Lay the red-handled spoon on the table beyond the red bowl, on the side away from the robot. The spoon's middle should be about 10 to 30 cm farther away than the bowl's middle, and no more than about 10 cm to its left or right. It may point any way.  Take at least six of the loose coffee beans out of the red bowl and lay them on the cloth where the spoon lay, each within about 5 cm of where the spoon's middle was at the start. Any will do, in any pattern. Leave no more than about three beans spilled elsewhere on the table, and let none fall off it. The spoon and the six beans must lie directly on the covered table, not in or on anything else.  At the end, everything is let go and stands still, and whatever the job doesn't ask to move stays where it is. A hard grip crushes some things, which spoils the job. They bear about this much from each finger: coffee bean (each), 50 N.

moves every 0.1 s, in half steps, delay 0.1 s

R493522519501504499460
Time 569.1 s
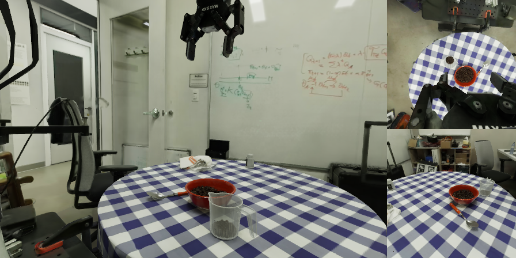C506 R506477364490599496421495561088e416398296

R487544539502510496460
R479564557503514494460
R479558551503514494460
R479560554503514494470
R479562557503518494479
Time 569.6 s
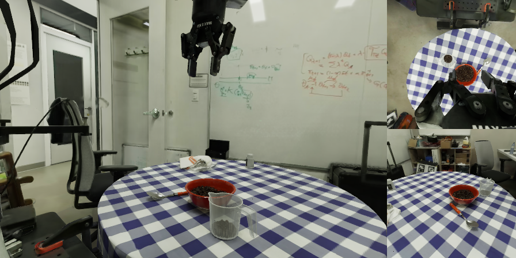C506 R504485370492600496424496565048e417397298

R477568564505520493488
R481554550504516496500
R479556551504516496500
R479558554506516495500
R478566563506518492500
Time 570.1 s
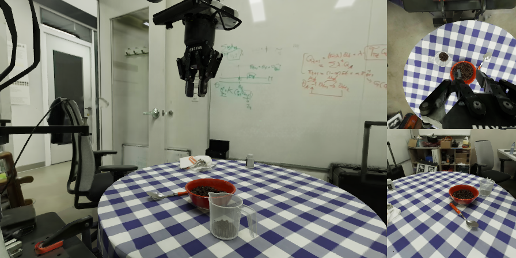C506 R501495380495600498429498571037e420397301

R481554550503516494500
R478558553503516494500
R480560556504518496500
R477568564506520495500
R481554550504516496500
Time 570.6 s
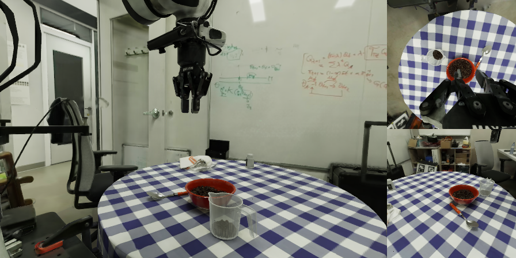C506 R497506389499600500436499577037e423397307

R479558551504516496500
R479560554504516496500
R477568561505518493500
R481554550503516494500
R481558550503516494500
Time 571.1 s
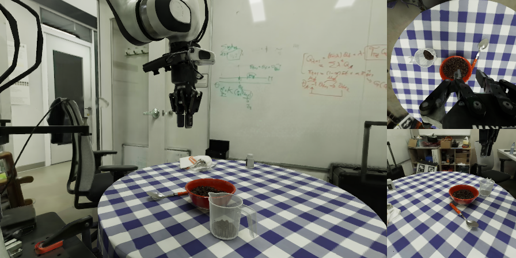C506 R494516398501600501442499581037e427397313

R483560553503516494500
R483568559503518492500
R488556546502514493500
R486560547502514493500
R486564550502516493500
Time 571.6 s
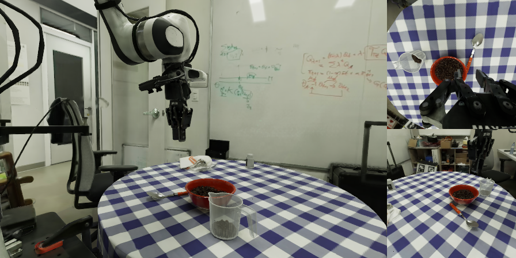C506 R489528407504600503450500586037e433399322

R486570559503518492500
R489556550503514494500
R492564548503514494500
R495570545502516493500
R496578544503518492500
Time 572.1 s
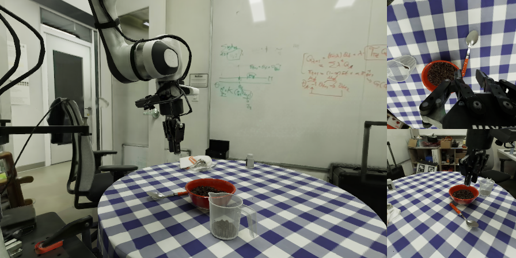C506 R486538414508600504457500590037e438401330

R497566538503514494500
R501564528502512496500
R509554522502512496500
R513548518503512494500
R511542515503510494500
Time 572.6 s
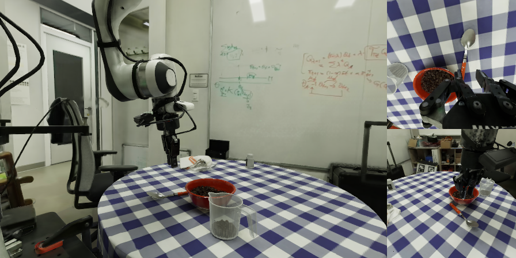C506 R485551418511599504464500593037e443406339

R509536513502508496500
R506528513502506496500
R508524512502506496500
R508520512502506496500
R508520512502506496500
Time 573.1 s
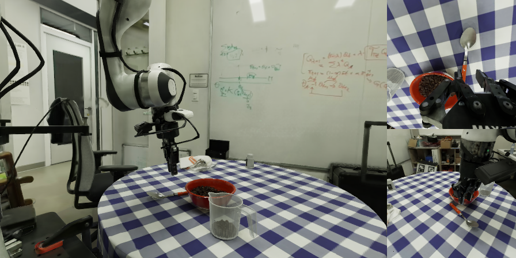C506 R485556418512599504467500595037e445409344

R508520512502506496500
R507516510
R508512509
R508506509
R510502508
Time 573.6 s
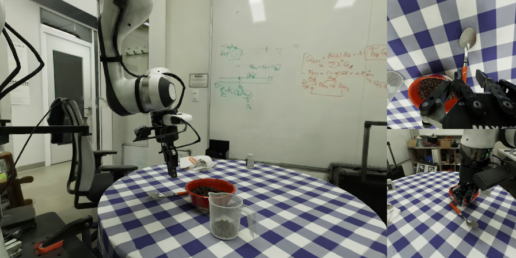C506 R485559419513599504469501595037e446410346

R510500508
R508500506
R505502506
R504502504
hold
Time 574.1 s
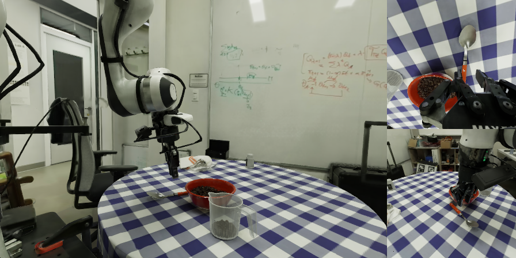C506 R486559420514599504470500595037e446410346

hold
hold
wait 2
R504526502
R506546503
R508560503
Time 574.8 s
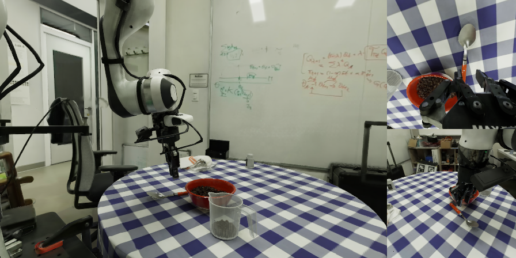C506 R486560420515599504470500595037e447412348

R508562506
R510556508
R508546509
R508536509
R507528507
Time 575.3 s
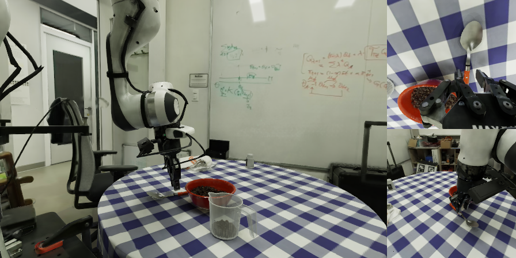C506 R487570420514599504470500595037e450417354

R504518504
R504516504
R503514503
R503516503
R504518502
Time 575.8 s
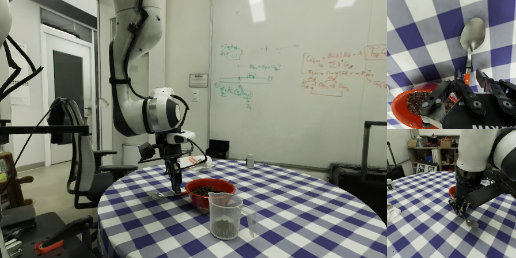C506 R488574421514599504470500595037e451419357

R501514501
R501508501
R501504501
hold
hold
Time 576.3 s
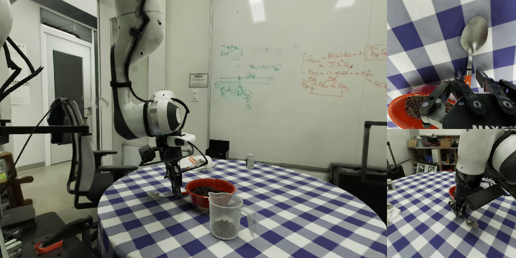C506 R488575421514599504470500595037e451421358

R500500500500500500463
R500500500500500500464
R500500500500500500467
R500500500500500500476
R500500500500500500485
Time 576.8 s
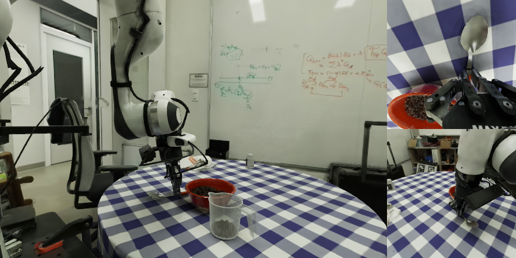C506 R488575421514599504470500595014e451421358

R500500500500500500488
R500500500500500500488
R500500500500500500488
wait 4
R498482507
R495464515
R492438518
R489414518
R487386509
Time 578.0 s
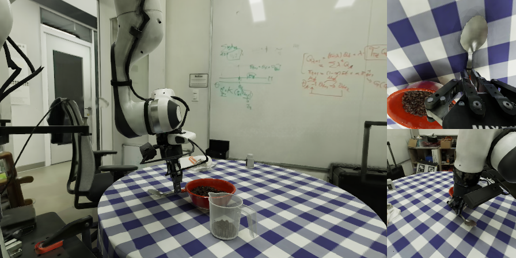C506 R489571424515599506469499595013e450419356

R489366502
R489394491
R491428481496498504490
R489464473497496506490
R487486468495496507490
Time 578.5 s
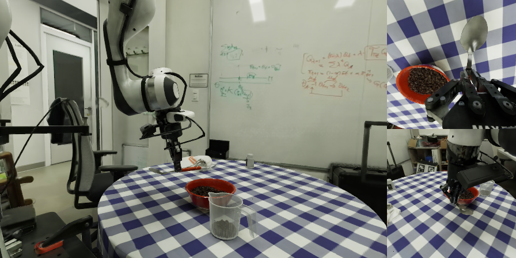C506 R489556428517598506471499596013e446412349

R487494471495496507490
R488492475495498507490
R490488480496498504490
R494486487
R496488493
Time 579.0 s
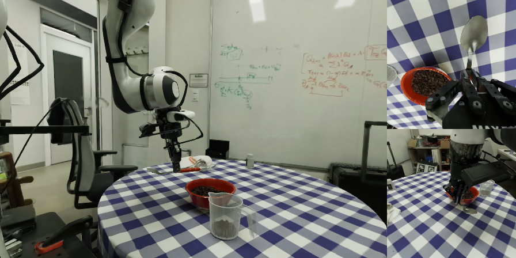C506 R488556425514599504470500595013e446411348

R497494497
hold
R501504501
R501506501
R503504503
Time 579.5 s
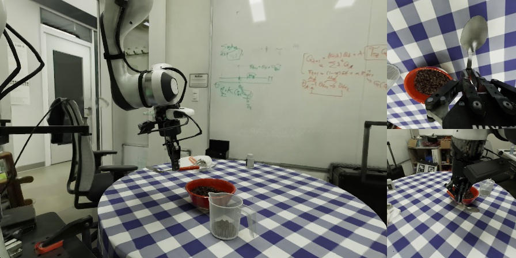C506 R487554424514599504470501595013e446410346

R503504503
R503504503
R503504503
R503504503
R503504503
R530504516
R557504527
R583504538
R577506538
R581508542
R581510545
R588510550
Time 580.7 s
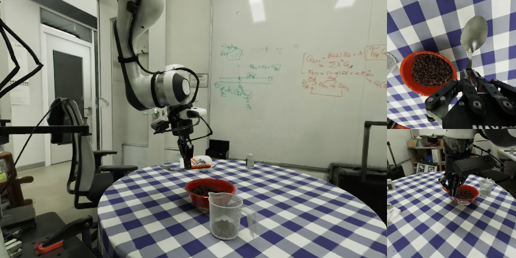C506 R499554428515599504470500596013e450413349

R573510545
R577510546
R578510548
R588508553
R571508546
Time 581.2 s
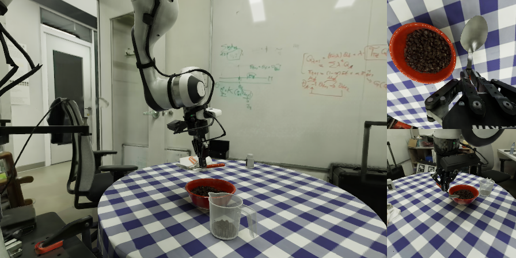C506 R513554434515599504470501596013e456418352

R575512548
R577514549
R587514554
R573514548
R570532547
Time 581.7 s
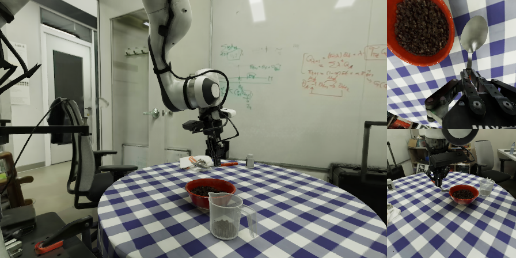C506 R529554440515599504471501596013e462427357

R566552546
R559560544
R545570538
R531570531
R520564525
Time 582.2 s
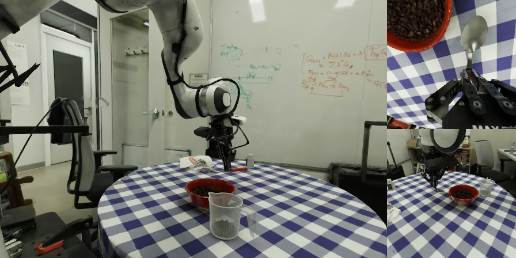C506 R537562444515599503471501596013e468435360

R516554523
R513540520
R513532520
R510526518
R510526518
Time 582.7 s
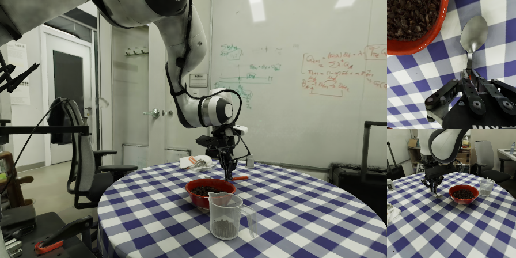C506 R538570445513599502471502596013e470442363

R509520516
R509520516
R509522516506498497490
R509520516506498497490
R509520516
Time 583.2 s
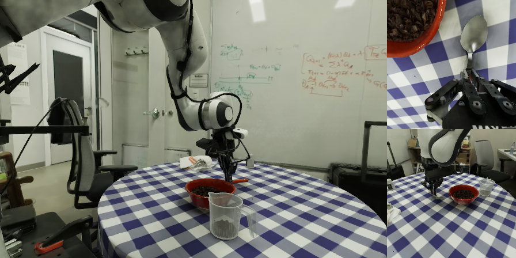C506 R538573445513599503471501596013e471444364

R508514515503496497520
R508510515503496497520
R508508515503498497520
R508506515503498497511
R508508515
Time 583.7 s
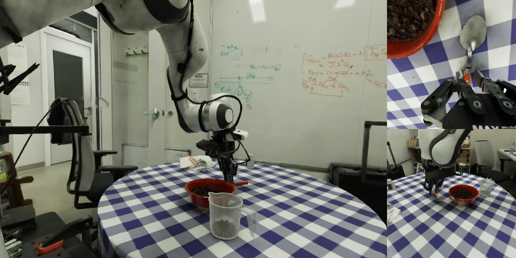C506 R539574445513599503470501596033e471446364

R506508513
R504508510
R501504507
hold
hold
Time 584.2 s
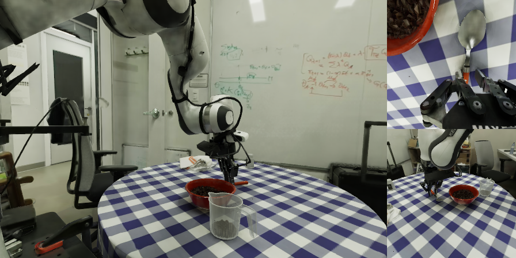C506 R540576447514599504470500595033e472447365

R497496500
hold
R497498497
R499498496
R500498494
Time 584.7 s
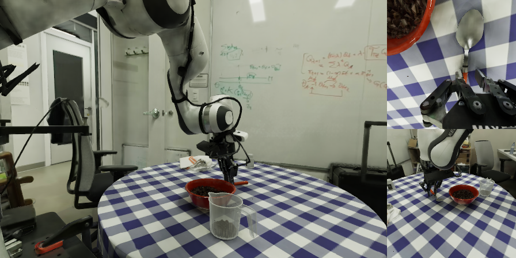C506 R539575447514599504470500595033e472447365

R500498494
R499498496
R499498496
R497498497
R497498497
R497498497
R497498497
R497498497
R497498497
R497498497
R496458496499494501526
R493420493498488504526
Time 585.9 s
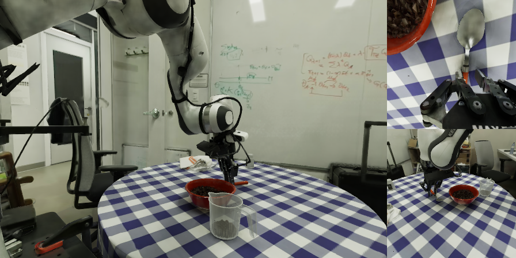C506 R540575447514599504469500595035e471446365

R483398481495476507524
R468392464494466511515
R450414442492458515506
R436440423492456515500
R448468434494468514500
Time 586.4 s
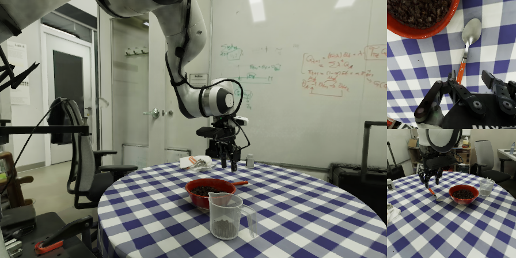C506 R537559443510599504451502587060e469436359

R443486428494468511500
R441496432494470511500
R440498433497470511500
R457494453498478507500
R467492460500482506500
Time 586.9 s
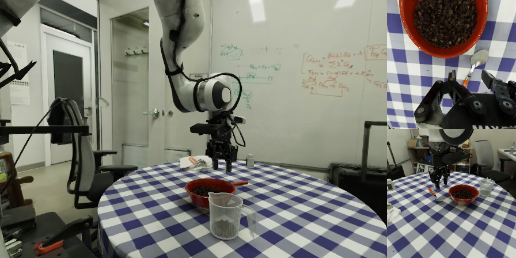C506 R527559431504600500437502577059e468427353

R472490469501484504500
R475492472503484503500
R477492475504486504500
R481492479504488502500
R485492484504488502500
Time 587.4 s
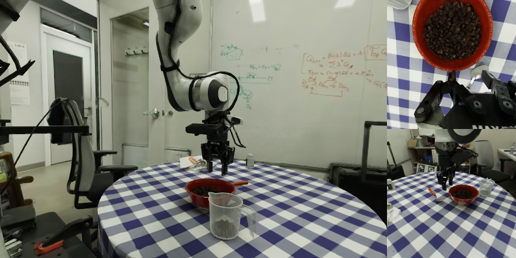C506 R523559426501600498431502572059e467424350

R486492488504490502500
R488492489504490502500
R489492491504490502500
R495490494504492502500
R499490499506496500500
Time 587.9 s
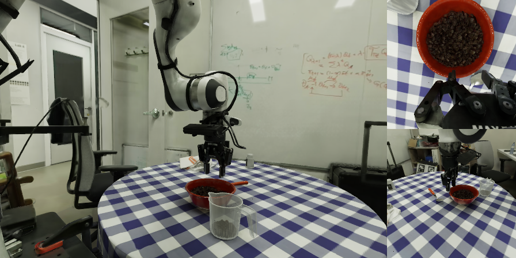C506 R520560423500600498427502568059e466422348

R501490504506498500500
R503490506
R501492507
R502492509
R503492506
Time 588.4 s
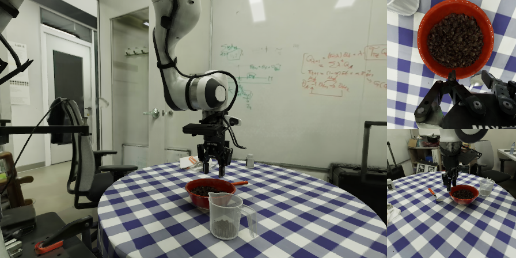C506 R520559422500600498426501568059e466421347

R503494503
hold
hold
hold
hold
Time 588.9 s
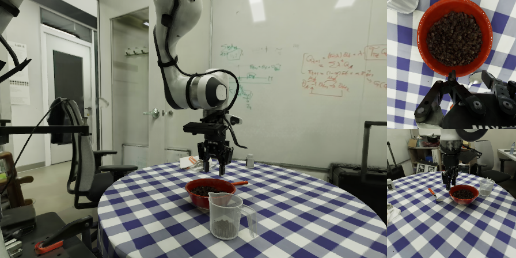C506 R520558423499600500426499567059e467421346

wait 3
R503504476499512499484
R505508452499524499484
R506510432499538499487
R505508422500544500500
R503504441500536500500
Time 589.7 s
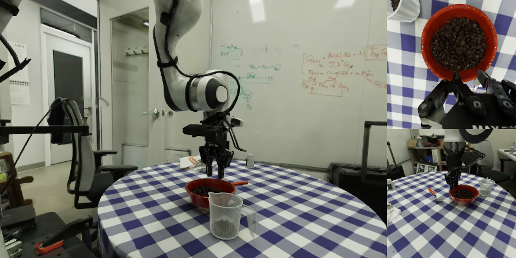C506 R521560417500600500432500574043e466420345

R500508452500536500500
R499512463500536500500
R497516470500534500500
R497520479500530500500
R499520487500526500500
